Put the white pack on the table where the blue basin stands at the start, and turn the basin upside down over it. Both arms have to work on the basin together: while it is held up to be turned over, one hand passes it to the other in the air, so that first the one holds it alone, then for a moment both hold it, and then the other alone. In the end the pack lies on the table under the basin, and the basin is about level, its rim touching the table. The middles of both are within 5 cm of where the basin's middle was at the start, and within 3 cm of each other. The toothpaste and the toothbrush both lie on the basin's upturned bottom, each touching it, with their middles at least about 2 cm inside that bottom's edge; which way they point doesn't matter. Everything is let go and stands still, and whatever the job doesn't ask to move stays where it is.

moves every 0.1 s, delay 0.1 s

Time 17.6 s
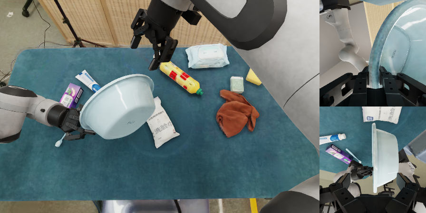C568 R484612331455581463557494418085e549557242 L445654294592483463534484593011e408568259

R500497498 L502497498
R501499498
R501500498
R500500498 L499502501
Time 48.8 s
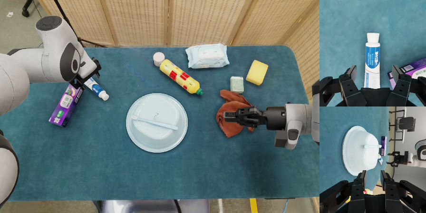C568 R553658306411541518460409508028e569546221 L424687355501600500432501426066e424560255

L498501500
hold
hold
hold
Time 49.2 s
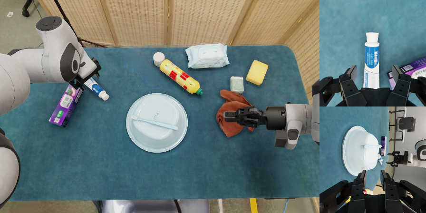C568 R553658306411541518460409508028e569546221 L423687354501600500433500426066e424561255

hold
L499512502500500501500
L499525505500501501500
L498539507
L498549510501502500500
L497546509
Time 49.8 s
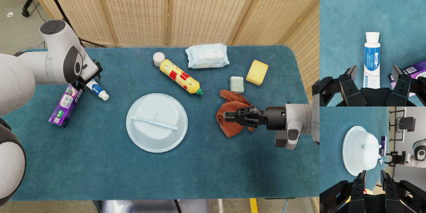C568 R553658306411541518460409508028e569546221 L423693355500600499433500426066e424563258

L497538508
L497522506
L498509506
L498500505
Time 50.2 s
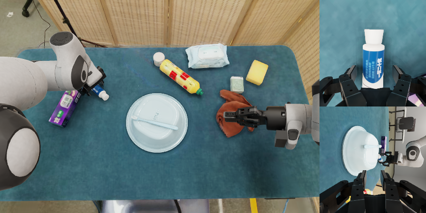C568 R553658306411541518460409508028e569546221 L423705356501600499433499426066e424570263

L498496504
L498497503
L498498502
L498498501
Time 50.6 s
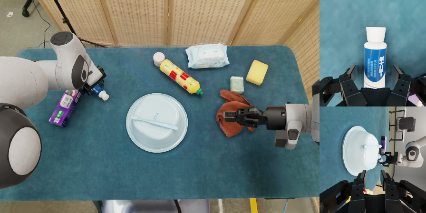C568 R553658306411541518460409508028e569546221 L423705357501600499432500426066e424571264

L498498500
L498499499
L498499499
L499499498
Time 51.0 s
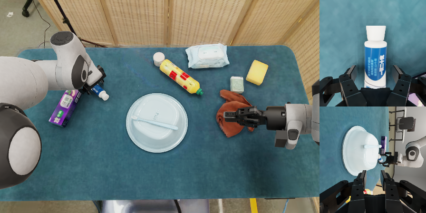C568 R553658306411541518460409508028e569546221 L423704357500600500431500427066e424571264

hold
L501499498
L502499498
L502499498
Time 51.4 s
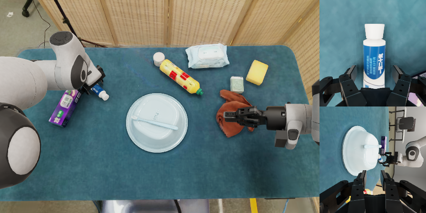C568 R553658306411541518460409508028e569546221 L422704357500600500431500427066e423571264

L502499498
L501499498
L500499498
L500499498
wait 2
